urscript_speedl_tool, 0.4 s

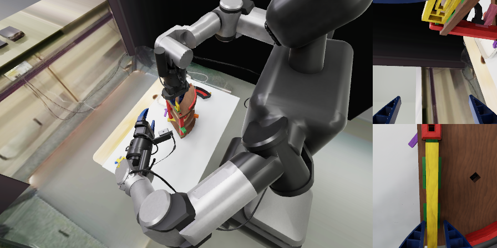R -44 640 494, -1 100 5, 85 -1 53, 19. L -169 650 429, 6 19 98, 20 96 -20, 72. Camera 910, 0 86 51, 100 0 0

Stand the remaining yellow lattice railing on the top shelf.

speedl(in_tool([0.000, -0.001, -0.074, 0.01, 0.01, 0.00]), a=5) # right
rq_move(214) # right
speedl(in_tool([-0.074, -0.001, 0.002, 0.01, -0.34, -0.39]), a=5) # left
rq_move(74) # left
